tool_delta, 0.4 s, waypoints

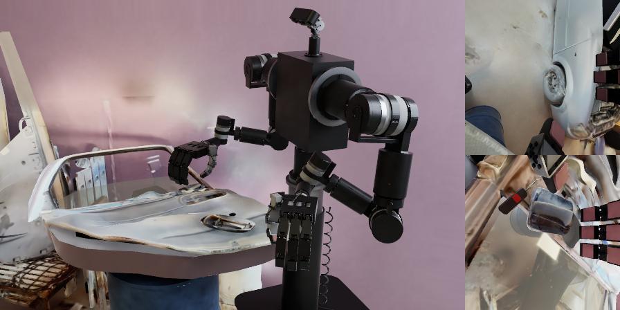R -169 849 2027, 34 33 -88, -93 24 -27, 70, tips -30 90 163, -13 163 188, -19 188 165, -18 205 135. L 152 791 1327, -87 36 -33, -44 -28 85, 99, tips -30 -94 162, 18 -200 201, 10 -224 175, 11 -243 145. Camera 999, 0 34 94, 100 0 0

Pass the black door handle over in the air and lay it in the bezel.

R500500500499500501534t497498501i543533528m544536528r544537526 L500500500500500500501t499500500i500500500m500500500r501500500
